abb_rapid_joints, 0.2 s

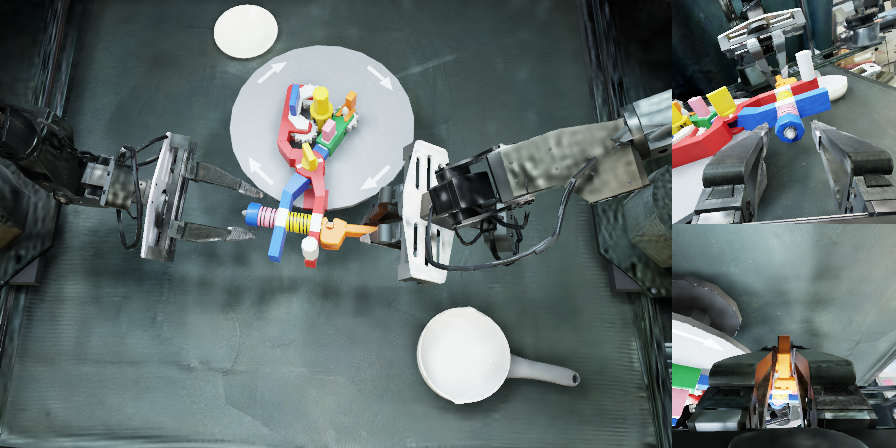R joints 10 -4 32 -13 32 -155, -49 -55 126, 3 50 -87, -100 7 0, 10. L joints 3 15 69 15 -84 14, -28 85 126, -19 -98 -1, -95 19 -25, 39. Camera -263 -23 776, 33 1 -95, 2 -100 0
T_ROB_R: MoveAbsJ [9.7,-3.9,32.4,-13.4,32.1,-155.2], vmax, fine, tool0;
T_ROB_R: g_MoveTo 9.8;
T_ROB_L: MoveAbsJ [3.4,15.1,69.4,14.6,-84.2,13.7], vmax, fine, tool0;
T_ROB_L: g_MoveTo 38.5;

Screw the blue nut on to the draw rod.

T_ROB_R: g_MoveTo 0.0;
T_ROB_L: MoveAbsJ [3.7,15.0,69.8,14.9,-84.6,13.7], vmax, fine, tool0;
T_ROB_L: g_MoveTo 42.8;
